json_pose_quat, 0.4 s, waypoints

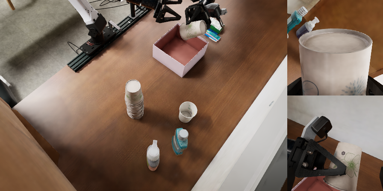R 343 -93 325, 83 50 -26, 54 -84 8, 92. L 406 -69 250, 24 -97 -2, -59 -16 79, 65. Camera 665 -661 871, -30 35 -89, 76 65 0
{"right": {"position": [0.343, -0.093, 0.325], "rotation": [0.138, -0.753, -0.247, -0.594], "gripper": 0.092}, "left": {"position": [0.406, -0.069, 0.250], "rotation": [0.631, 0.698, -0.145, 0.306], "gripper": 0.065}}

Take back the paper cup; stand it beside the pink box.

{"right": {"position": [0.331, -0.097, 0.274], "rotation": [0.089, -0.730, -0.109, -0.668], "gripper": 0.091}, "left": {"position": [0.406, -0.069, 0.249], "rotation": [0.702, 0.681, 0.207, -0.039], "gripper": 0.059}}
